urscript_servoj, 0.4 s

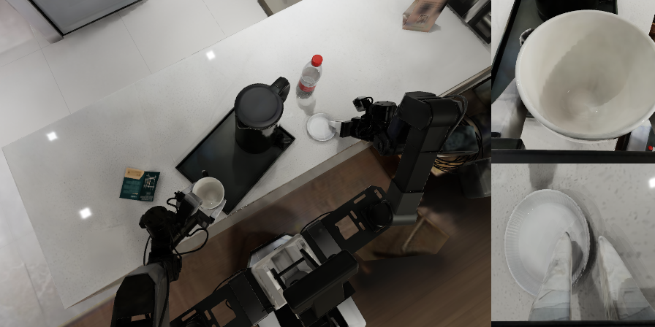R joints -27 130 -15 -65 34 4, 330 -404 19, 71 25 -66, -14 -87 -48, 23. L joints -23 110 -28 -49 -40 26, 312 95 150, 34 -84 -43, -93 -37 0, 89. Camera 174 56 955, 20 -12 -97, -51 -86 0
servoj([-0.4723, 2.2652, -0.2565, -1.1356, 0.5911, 0.0783]) # right
rq_move(197) # right
servoj([-0.4030, 1.9257, -0.4919, -0.8613, -0.7032, 0.4452]) # left
rq_move(30) # left

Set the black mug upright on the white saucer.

servoj([-0.5044, 2.1116, -0.2581, -0.9791, 0.6062, 0.0510]) # right
rq_move(186) # right
servoj([-0.5877, 1.9802, -0.5542, -0.9035, -0.5912, 0.3582]) # left
rq_move(133) # left
